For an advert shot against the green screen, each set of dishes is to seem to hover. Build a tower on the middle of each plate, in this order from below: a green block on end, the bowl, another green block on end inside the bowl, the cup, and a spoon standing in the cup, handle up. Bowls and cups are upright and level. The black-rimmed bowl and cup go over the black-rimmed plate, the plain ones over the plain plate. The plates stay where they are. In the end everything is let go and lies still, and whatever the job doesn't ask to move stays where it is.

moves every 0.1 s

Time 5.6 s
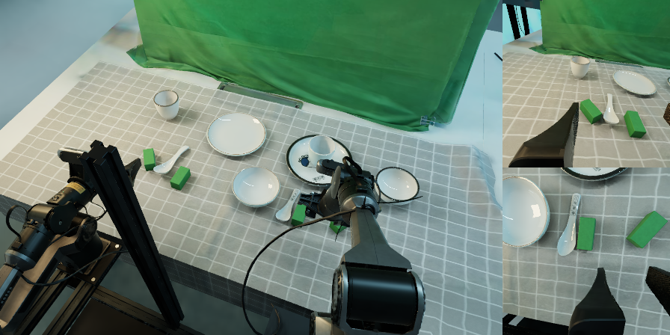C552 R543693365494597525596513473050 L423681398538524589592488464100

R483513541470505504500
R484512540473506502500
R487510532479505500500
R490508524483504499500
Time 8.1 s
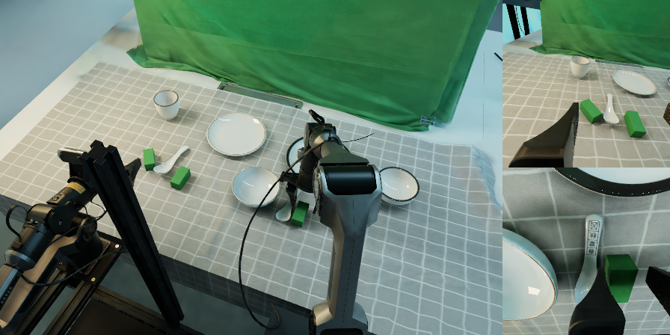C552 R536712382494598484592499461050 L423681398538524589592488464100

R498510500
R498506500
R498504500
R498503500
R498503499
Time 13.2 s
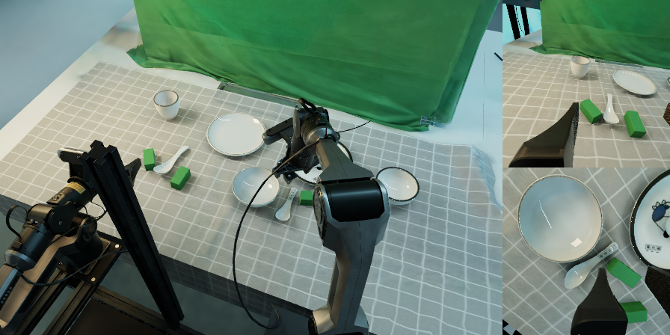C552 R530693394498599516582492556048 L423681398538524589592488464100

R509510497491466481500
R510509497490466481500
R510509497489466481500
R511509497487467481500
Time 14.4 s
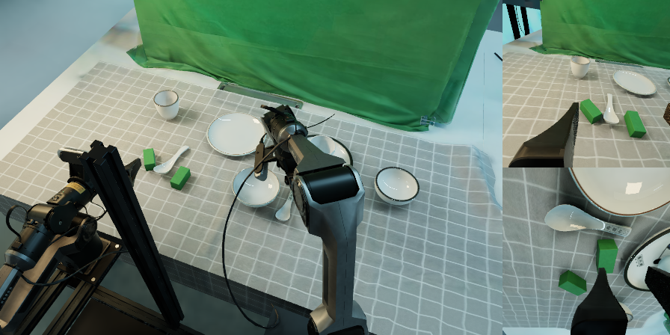C552 R534698394531595503508495600048 L423681398538524589592488464100

R504501498497500497500
R504502498497500497500
R504502498498500497500
R503501499
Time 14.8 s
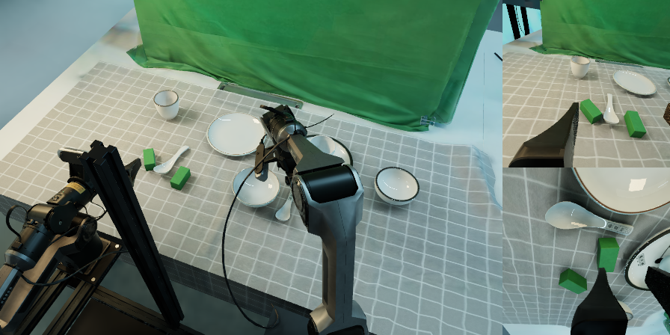C552 R535698394533595501508496600048 L423681398538524589592488464100

R502501499
hold
hold
hold
R502508499499501500500
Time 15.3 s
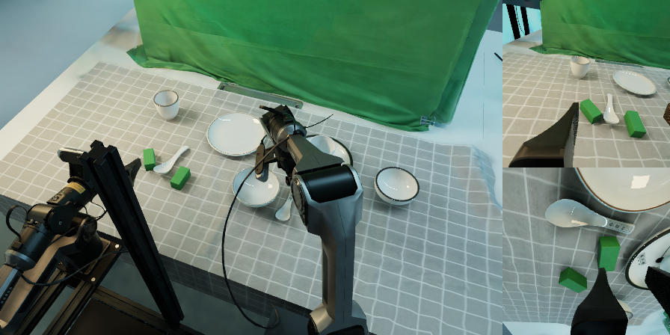C552 R535698394534594501507496600048 L423681398538524589592488464100

R505516498498501500500
R506525496497501501500
R506532497
R507530499
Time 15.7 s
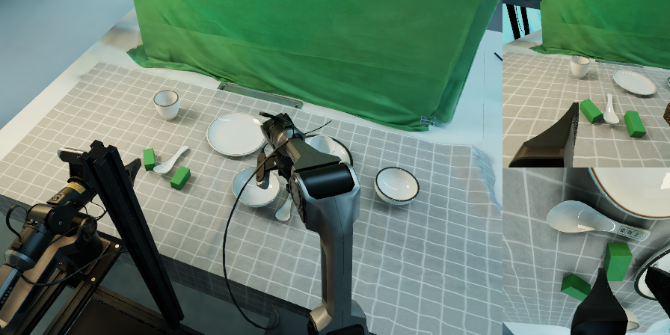C552 R536706392534594497507501600048 L423681398538524589592488464100

R507527500500502501500
R506521501
R506517501
R506514501
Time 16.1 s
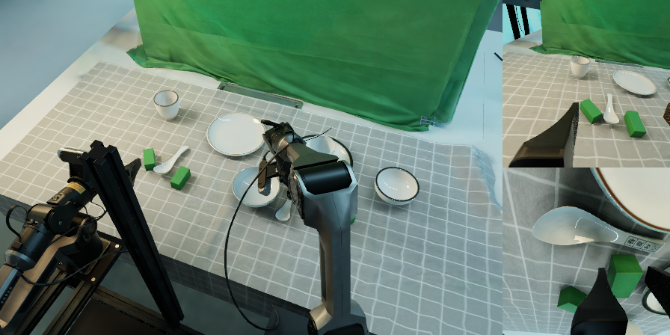C552 R537712392534594496508501600048 L423681398538524589592488464100

R505512501
R504508501
R504505501
R503503501
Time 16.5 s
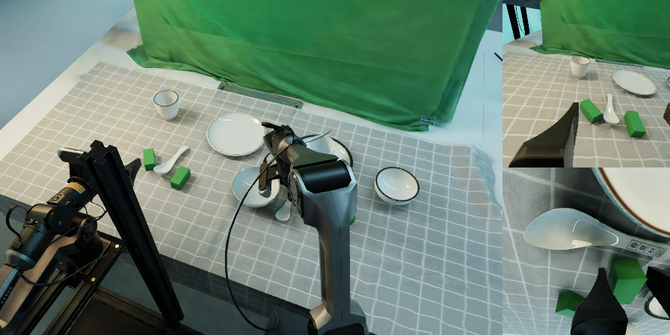C552 R538714392533594496508501600048 L423681398538524589592488464100

R503503501
R503503500
R503503500
R503502500
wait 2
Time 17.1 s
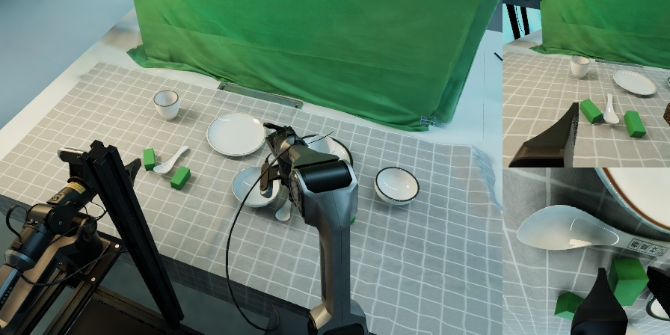C552 R538715392533594497509500600048 L423681398538524589592488464100

hold
hold
R500500500500500500460
R500500500500500500460
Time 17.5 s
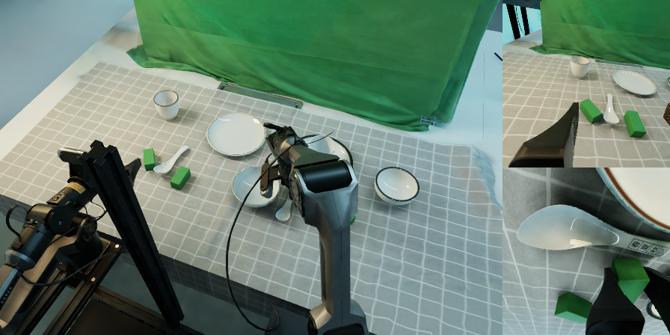C552 R538715392533594497509501600031 L423681398538524589592488464100

R500500500500500500466
R500500500500500500472
R500500500500500500472
R500500500500500500472
R500493500
R500486500
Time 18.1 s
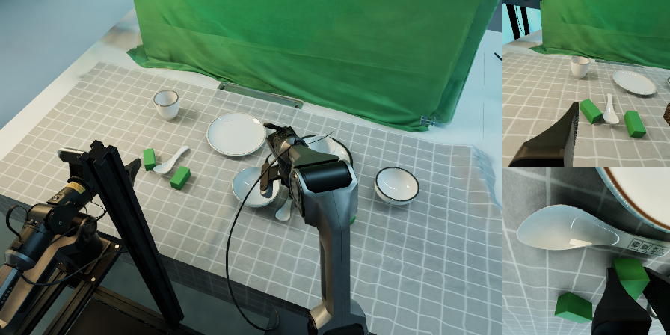C552 R538715392533594497509500600029 L423681398538524589592488464100

R498473501502499500490
R496460503503500500490
R487456514514503502490
R478457524523506505490
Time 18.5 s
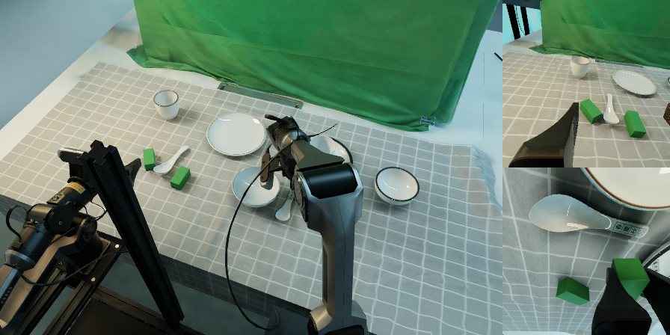C552 R538706393533594500510496599029 L423681398538524589592488464100

R470468533530509509490
R465477541535510512490
R464484542534511516490
R463486542533511519490
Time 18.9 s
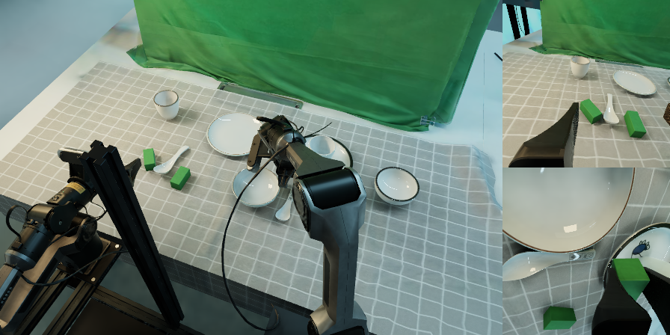C552 R529699405524592532527462589029 L423681398538524589592488464100

R462485543531511523490
R461484543530511525490
R462483543528510528490
R462484543525509530490
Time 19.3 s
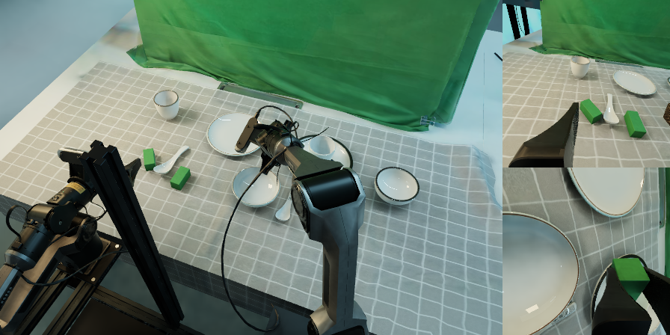C552 R520696417510582556547447570029 L423681398538524589592488464100

R462486542522508533490
R461487541519507534490
R463485541517506536490
R464483542516504537490
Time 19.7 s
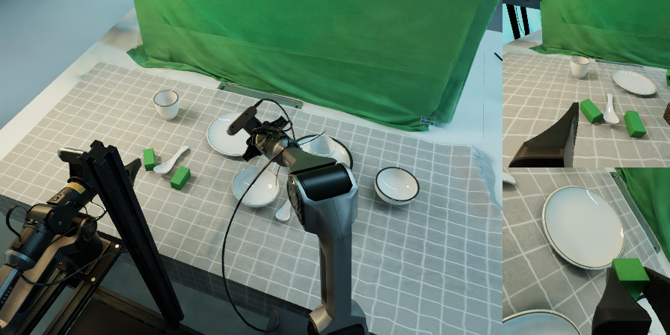C552 R507695431486566573573457553029 L423681398538524589592488464100

R465480543515502538490
R465479542513501540490
R466483538510499538490
R468487534509496535490
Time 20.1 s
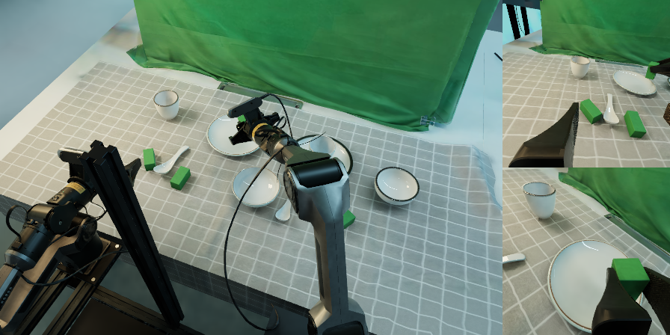C552 R497694444465547581587485546028 L423681398538524589592488464100

R475497526507496527490
R482506519506497519490
R489509511504498511490
R493509508504499506490
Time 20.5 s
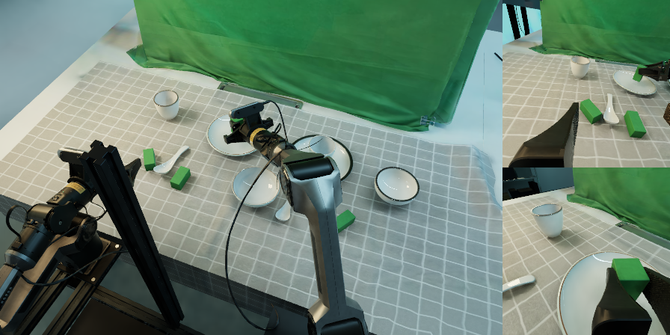C552 R492701449455537581588501548028 L423681398538524589592488464100

R496499506504500503490
R497491506505500502490
R498487505504500502490
R497487505504500502490
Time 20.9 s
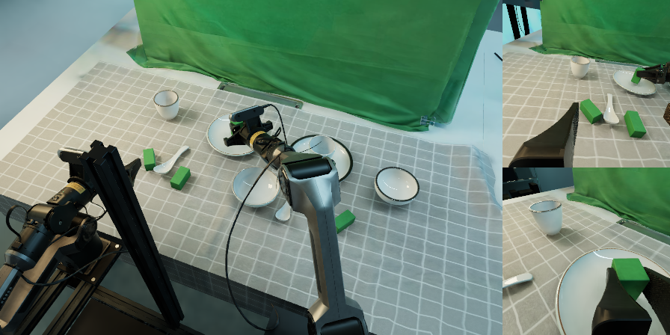C552 R492703449455537581588501548028 L423681398538524589592488464100

R497488505504500502490
R497488504504500502490
R497490503503500501490
R498494502
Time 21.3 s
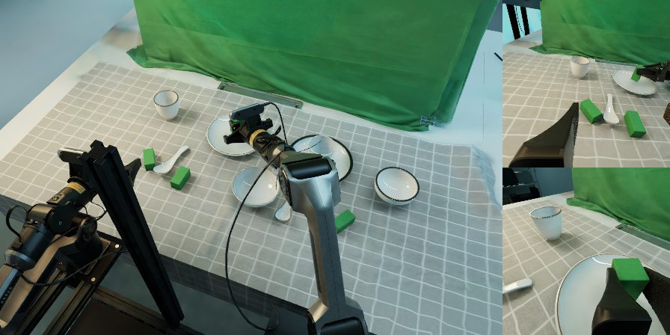C552 R492700450455534582588501548028 L423681398538524589592488464100

R498496501
R498498500
R498499499
hold
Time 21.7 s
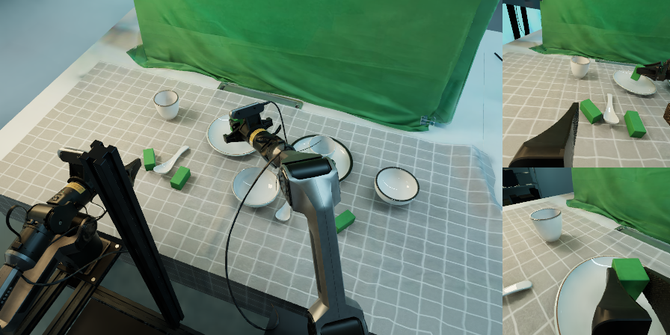C552 R492700450455533583588501548028 L423681398538524589592488464100

R499505500
R500510501
R500513501
R499515500
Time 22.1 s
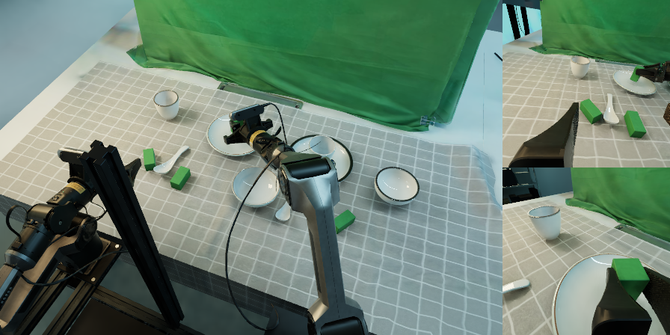C552 R492702451455533583588501547028 L423681398538524589592488464100

R499513500
R499510500
R499507500
R499504500
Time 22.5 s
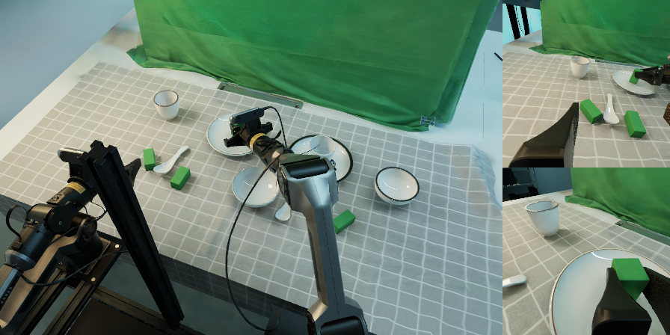C552 R492705451455534583588501547029 L423681398538524589592488464100

R499502500
R499502500
R499502499
R499502499
R499502500
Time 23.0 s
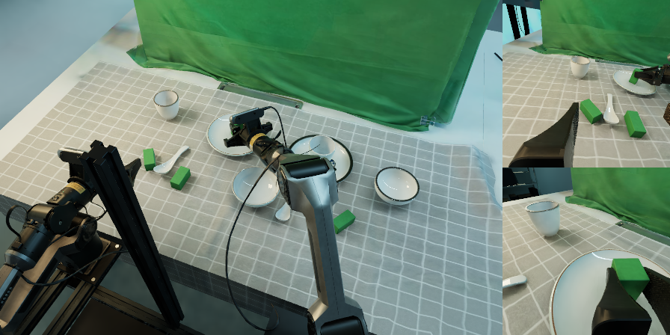C552 R492705451455533583588501547029 L423681398538524589592488464100

R500502499
hold
hold
hold
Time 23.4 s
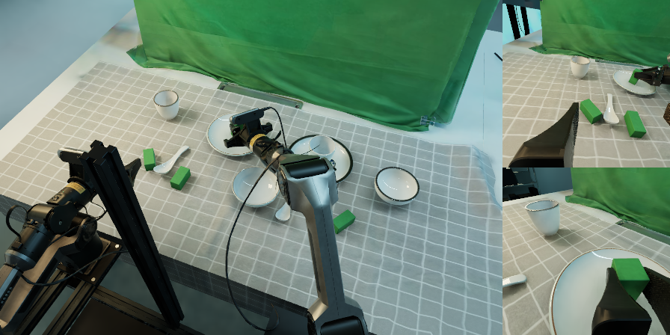C552 R492705451455533583588501548029 L423681398538524589592488464100

R500500500500499500521 L500500500500500500460
R500500500500499500521 L500500500500500500460
R500500500500499500517 L500500500500500500462
L500500500500500500481
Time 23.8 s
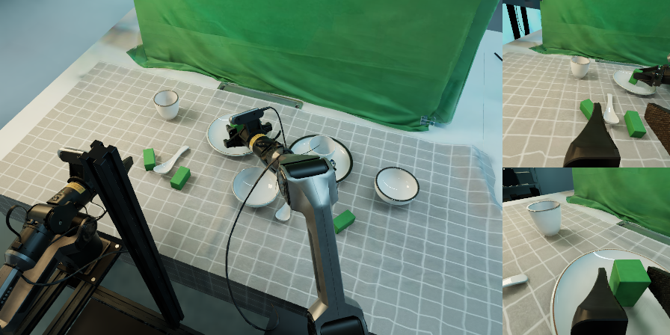C552 R492705451454533583588500548048 L423681398538524589592488464054

L500500500500500500493
hold
hold
hold
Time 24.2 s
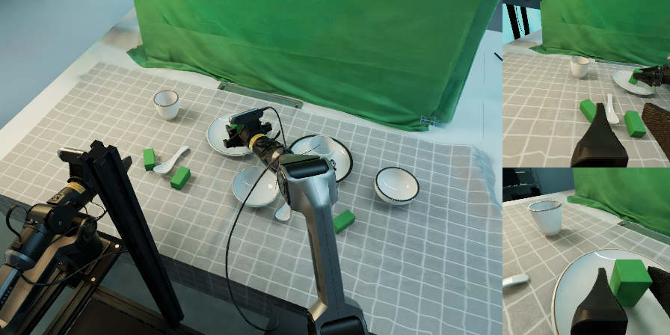C552 R491705450454533582587501549048 L423681398538524589592488464047

R503498496
R507494491499501500500
R512488482 L508502500492503501500
R517480476499501499500 L516505501483507502500
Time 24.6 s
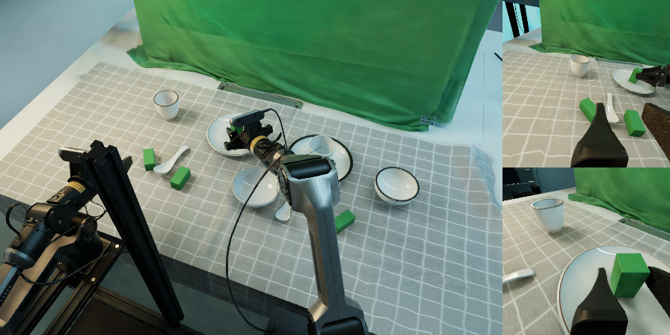C552 R492704447454535582587502549048 L424681399539528588592487463047

R527473465498503498500 L526507501475510503500
R535470455496506496500 L532508500471512503500
R542471447493509494500 L539511500467513504500
R547476443491513492500 L545513500465513505500
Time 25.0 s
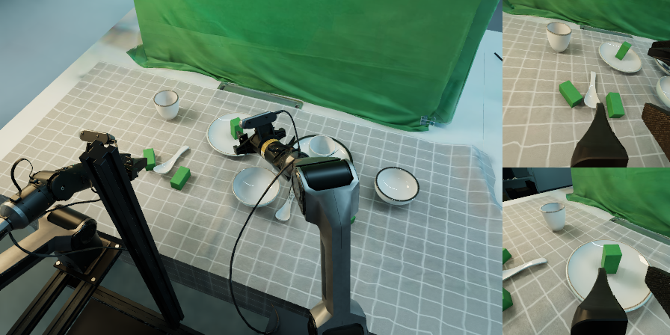C552 R500694434458539582589501546048 L433683399548551571587480456047

R551481441488516492500 L554515500464510507500
R553485440487517492500 L558517501464509509500
R554486439487517493500 L565519502466505511500
R554487438488517494500 L570521501468504512500
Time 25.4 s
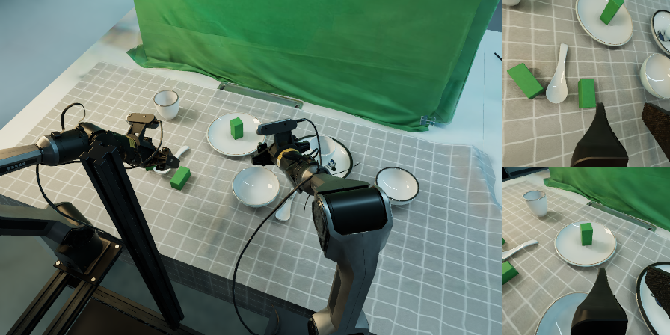C552 R515686414475551582595497530048 L452686400548578539584470455047

R553487437489517496500 L572521500472499512500
R552487436490517497500 L570521501477497512500
R551488436491517499500 L558518501483495510500
R551488435493518501500 L548516500487495509500
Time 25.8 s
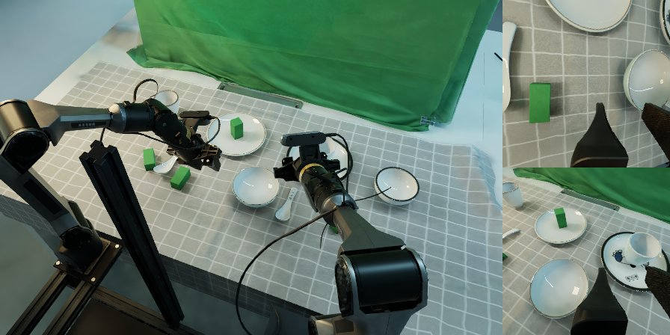C552 R533677392494558581599496510048 L478693401537592515589469466047

R550488435494519503500 L536513499491495507500
R549488435496520504500 L529512499493496506500
R546489437497521505500 L516509499495497504500
R544489438499521506500 L506508499497499504500
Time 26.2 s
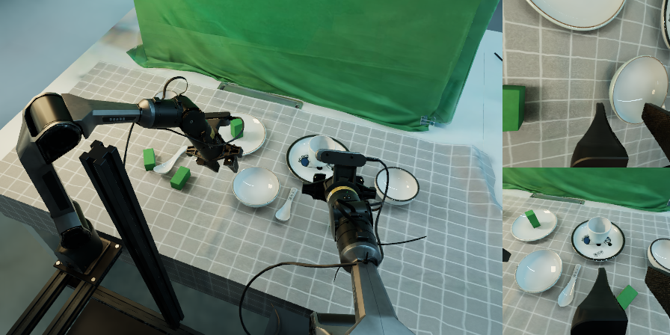C552 R549670372511559580599501486048 L487695401533594510592471472047

R536492447499519505500 L501506498498500503500
R527495456500517505500 L500506498498500503500
R520499466500514504500 L500505498
R517501471499512503500 L500505498
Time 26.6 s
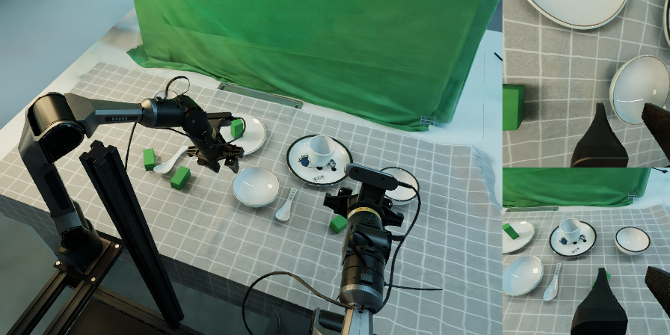C552 R558665359523557579595504469048 L488695401532594510592472472047

R509503481499508503500 L499504498
R503505489498503502500 L500503499
R500506495
R499506496
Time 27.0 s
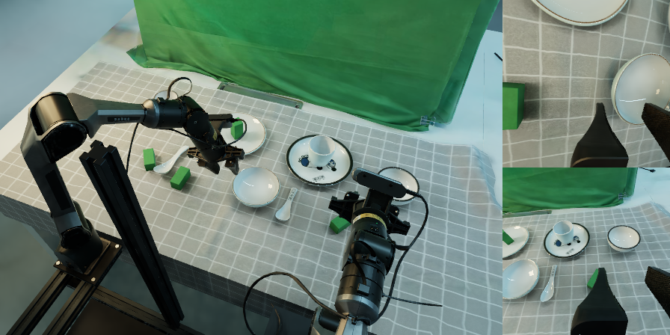C552 R561664355528556578593506463048 L488697401530595509592473473047

R498506497
R499506497
R499505497
R499504498
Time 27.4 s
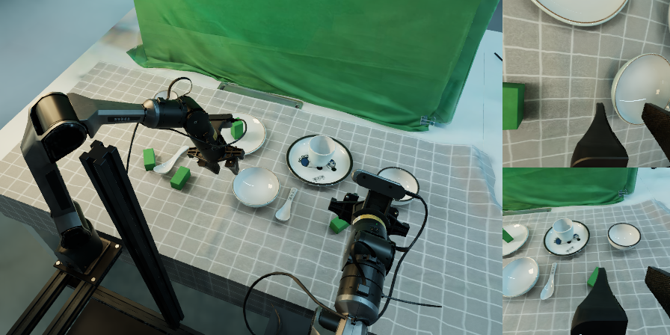C552 R561665355527557578593507463048 L488697401530595509592473473047

R499502499
hold
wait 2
L503509500
L505518501501500499500
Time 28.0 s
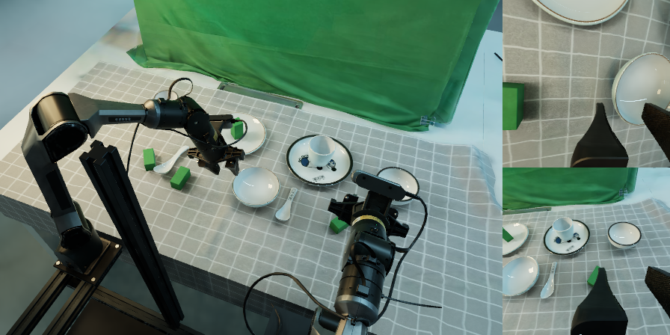C552 R560665354527557577593507463048 L488697401530595508592473473047

L508526502
L509531502
L509528502
L508523501
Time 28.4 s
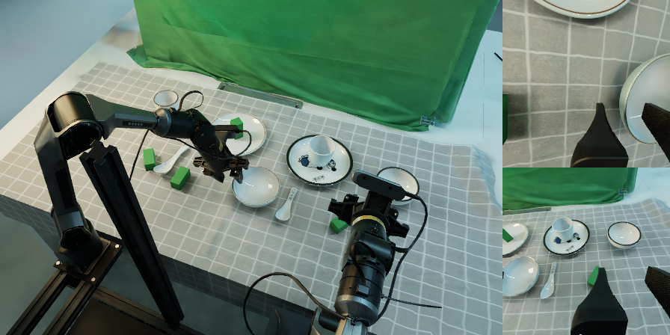C552 R561665354527557577593507463048 L490707401530595509592474472047

L506516501
L504513501
L502508501
L501505500
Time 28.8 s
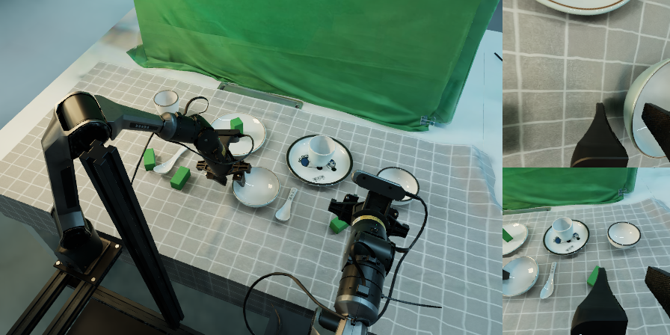C552 R561665354527557577593507463048 L492711402530595510592474472047

L501502499
hold
L500502499
hold
hold
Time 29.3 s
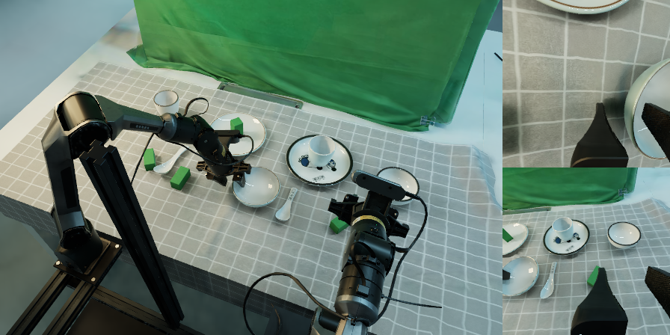C552 R561665354527557577593507463048 L492711402530595510592474472047

hold
hold
hold
L500500500500500500460
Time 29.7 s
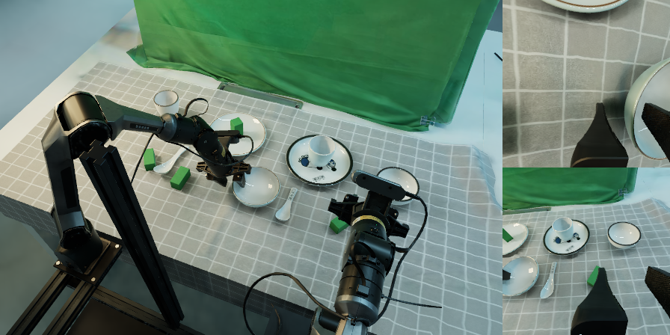C552 R561665354527557577593507463048 L492711401531595510592473472047

L500500500500500500460
L500500500500500500469
L500500500500500500489
L500500500500500500495
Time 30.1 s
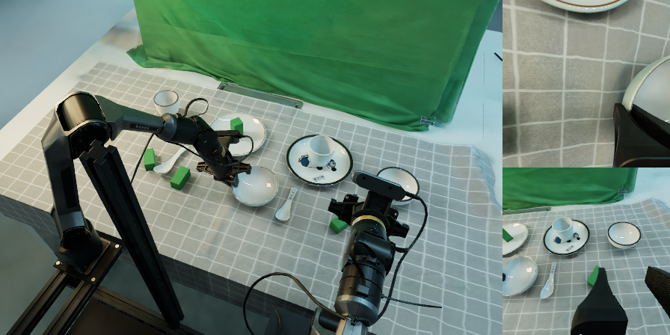C552 R561665354527557577593507463048 L492711401531595510592473472006

L500500500500500500495
L500500500500500500495
L500493500
L500486501
L498473503
L498461506500499500495
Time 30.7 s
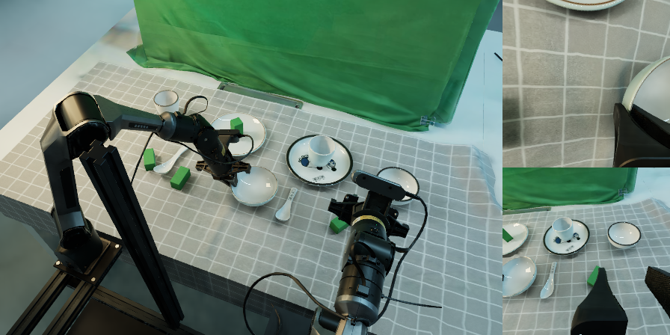C552 R561665354527557577593507463048 L491708401529595508592474472006

L494450524501495499495
L489445542502491499495
L482449559502486499495
L478455568502484499495
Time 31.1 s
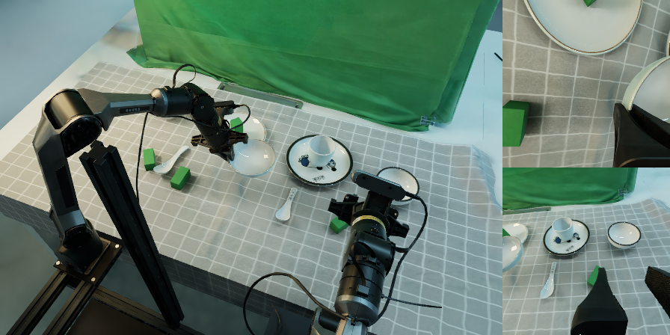C552 R561665354527557577593507463048 L489694414529595511595473483006

L475461572502483499495
L475467572502484500495
L476474567501485501495
L477479563501486501495
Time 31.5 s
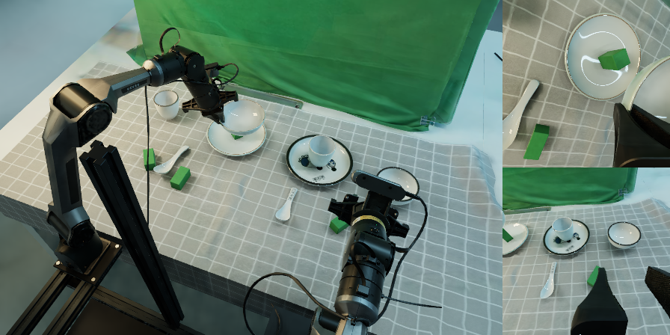C552 R561665354527557577593507463048 L482684438528594518596472501006

L482493547501489501495
L486506533501492501495
L492513518501495501495
L497514510
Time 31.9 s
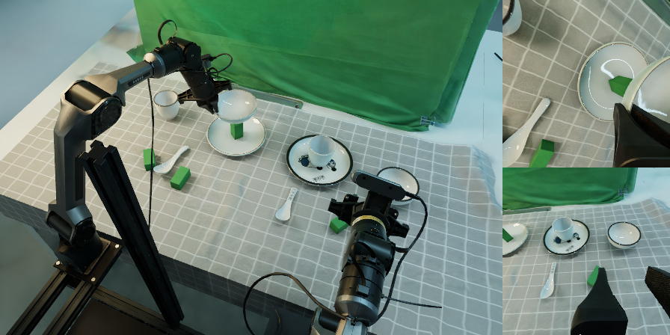C552 R561665354527557577593507463048 L478688448525595519596473509006

L499506507
L499500506
L500496505
L499495504
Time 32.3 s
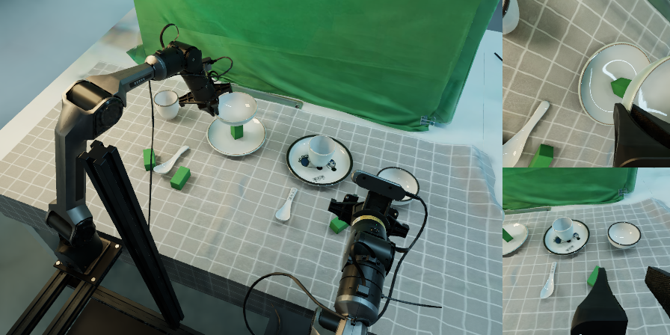C552 R561665354527557577593507463048 L478690448525595519596473509006

L499495504
L499495504
L499495504
L500496503
L500496502
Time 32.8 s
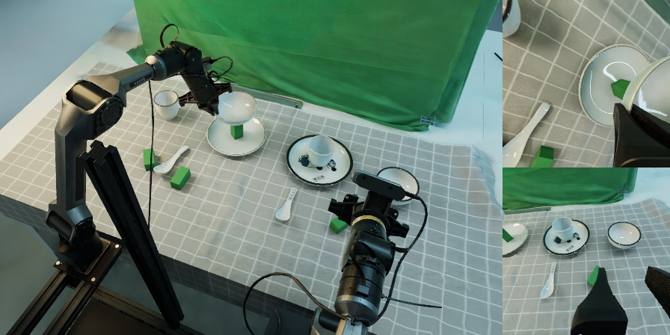C552 R561665354527557577593507463048 L478690449524595520596473510006

L501496501
L501496501
L501497501
L500497501
L500498500
hold
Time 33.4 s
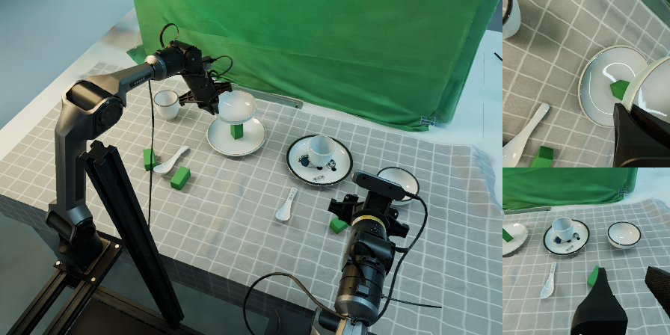C552 R561665354527557577593507463048 L478689449524595520596473510006

hold
hold
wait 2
L501505499
L503510498499501501495
